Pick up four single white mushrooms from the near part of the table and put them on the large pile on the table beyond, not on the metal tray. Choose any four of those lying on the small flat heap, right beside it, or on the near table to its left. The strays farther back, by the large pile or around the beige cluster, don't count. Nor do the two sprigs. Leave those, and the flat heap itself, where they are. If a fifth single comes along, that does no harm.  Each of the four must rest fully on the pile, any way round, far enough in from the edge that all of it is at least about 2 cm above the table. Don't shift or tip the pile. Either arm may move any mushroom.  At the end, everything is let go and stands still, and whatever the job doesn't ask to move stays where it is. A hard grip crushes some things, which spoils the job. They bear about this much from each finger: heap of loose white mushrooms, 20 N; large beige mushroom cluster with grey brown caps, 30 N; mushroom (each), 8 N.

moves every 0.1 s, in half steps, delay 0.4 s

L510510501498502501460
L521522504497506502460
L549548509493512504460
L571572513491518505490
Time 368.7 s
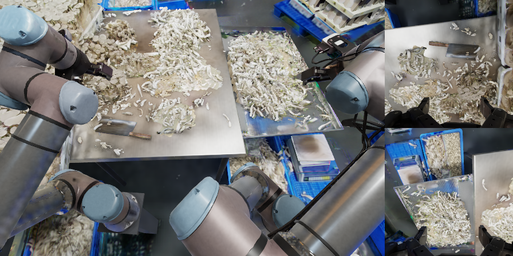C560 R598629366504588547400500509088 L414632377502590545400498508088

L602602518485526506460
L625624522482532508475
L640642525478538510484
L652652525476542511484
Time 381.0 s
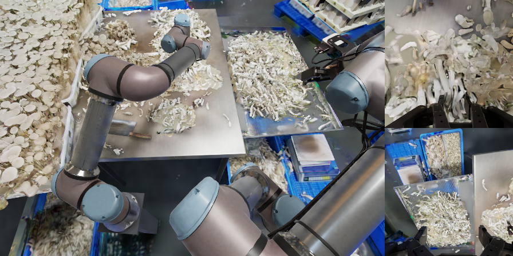C560 R598629366504588547400500509088 L483725479500600500402500478038

L461464283500532500500
L459478271500542500500
L456488266500550500500
L456498263500554500500
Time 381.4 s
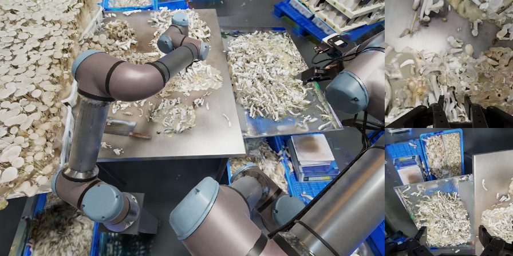C560 R598629366504588547400500509088 L481717467500600500402500480038

L455504264500558500500
L457510276500556500500
L459514289500552500500
L466518317502544499500
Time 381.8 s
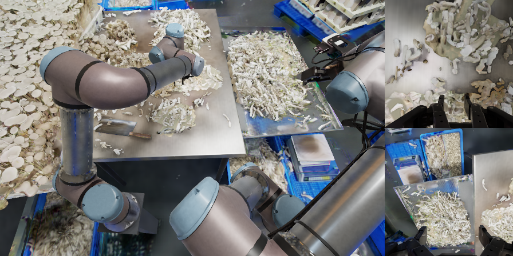C560 R598629366504588547400500509088 L476714440500600499400500495038

L471522342502536499500
L476520380502524499500
L482518411500516500500
L489512444500508500500
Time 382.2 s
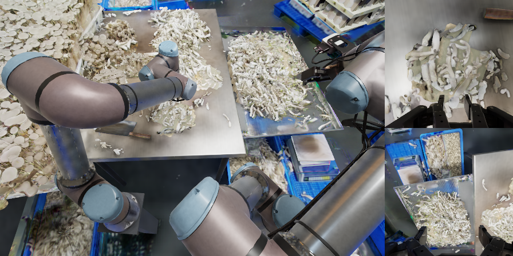C560 R598629366504588547400500509088 L471715413500600499402500518038

L495508466
L496504481
L500500491
L500500496
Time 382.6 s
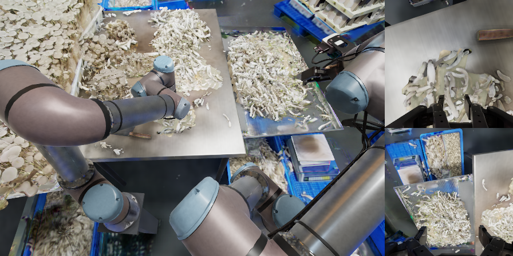C560 R598629366504588547400500509088 L468717397500600500405500530038

hold
hold
hold
hold
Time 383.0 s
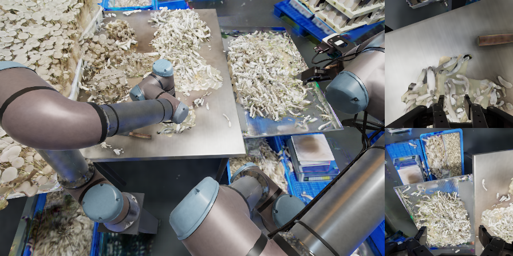C560 R598629366504588547400500509088 L468718394500600500405500531038

hold
L500514500500500500486
L500528500500500500487
L500544500500500500486
L499558498
L499560498
L499556498
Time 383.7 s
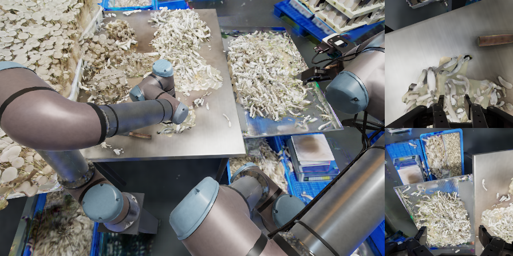C560 R598629366504588547400500509088 L468718394500600500405500531038

L499546498
L499534498
L500522500
L500514500
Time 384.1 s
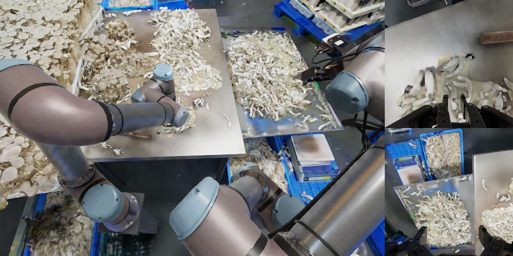C560 R598629366504588547400500509088 L468724394500600500405500531024

L500508500
L500506500
hold
hold
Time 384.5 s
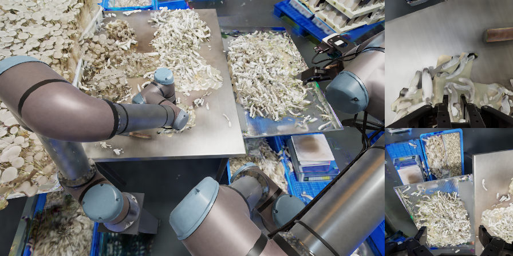C560 R598629366504588547400500509088 L468728394500600500405500531024

hold
hold
hold
hold
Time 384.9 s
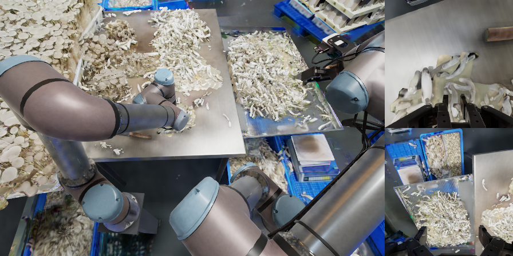C560 R598629366504588547400500509088 L468729394500600500405500531024

hold
L500498500500500500489
L500498500500500500489
L500498500500500500489
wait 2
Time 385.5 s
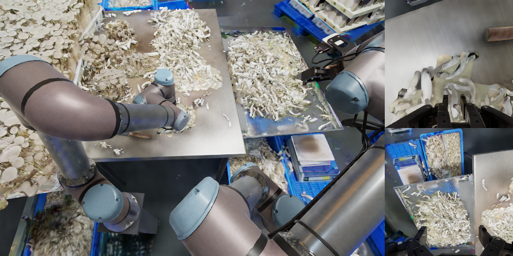C560 R598629366504588547400500509088 L468729394500600500405500531024

hold
hold
hold
hold
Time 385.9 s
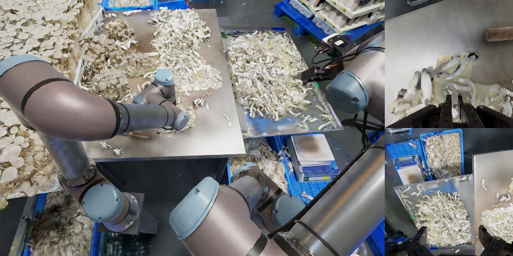C560 R598629366504588547400500509088 L468729394500600500405500531014

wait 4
L500496500
L500490500
L500474500
L500460500
L500444509
L502434515
L502436524
L501444531
L501460527
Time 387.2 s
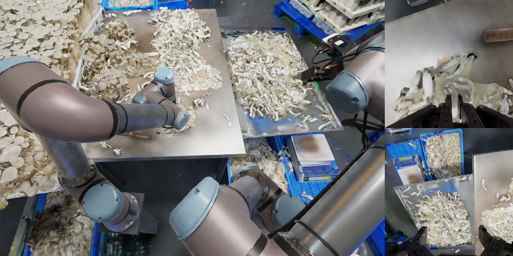C560 R598629366504588547400500509088 L468727394500600500405500531014

L501474518
L500486512
L498492505
L499496503
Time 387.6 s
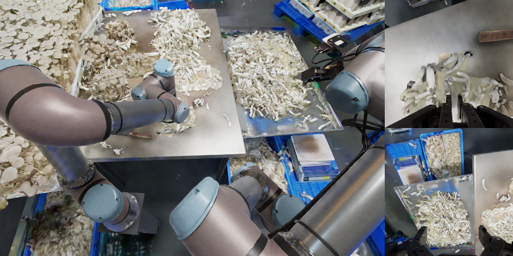C560 R598629366504588547400500509088 L468719396500600500405500531014

hold
hold
hold
hold
